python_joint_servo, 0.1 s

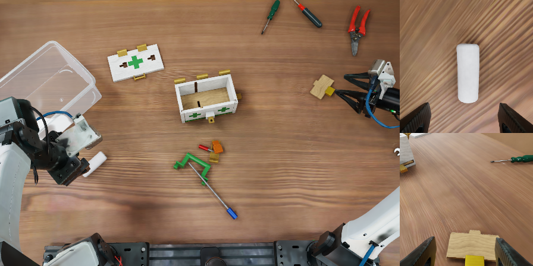R joints -35 127 82 -44 -68 -90, 413 -354 81, 55 75 -37, 81 -58 2, 48. L joints 22 80 49 -56 10 70, 223 313 86, 13 -13 -98, -73 -68 -1, 54. Camera 62 27 786, 31 0 -95, -2 -100 0
right.servo_j([-0.607, 2.222, 1.431, -0.771, -1.191, -1.577])
right.gripper.move(0.048)
left.servo_j([0.383, 1.390, 0.856, -0.971, 0.167, 1.224])
left.gripper.move(0.054)

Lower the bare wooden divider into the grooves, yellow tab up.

right.servo_j([-0.644, 2.244, 1.435, -0.758, -1.105, -1.555])
right.gripper.move(0.047)
left.servo_j([0.384, 1.391, 0.856, -0.971, 0.167, 1.224])
left.gripper.move(0.055)
